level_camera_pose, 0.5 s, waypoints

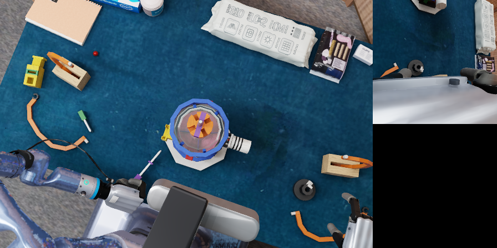R 373 1079 -39, -35 76 55, 29 -47 83, 74, tips -23 60 137, -29 152 136, -29 84 76, -47 87 73, -63 88 64. L -165 1317 33, -1 95 33, 79 21 -58, 15, tips 32 89 131, 37 124 129, 36 85 76, 53 87 71, 71 91 66. Camera 1363, 0 99 17, 100 0 0
R593770240465576555529453583074t500500500i500500500m500500500r500500500l500500500 L459829258499595533579521442015t500500500i500500500m500500500r500500500l500500500

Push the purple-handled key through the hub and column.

R593770240465576555529453583080 L480832249501595533578520440000
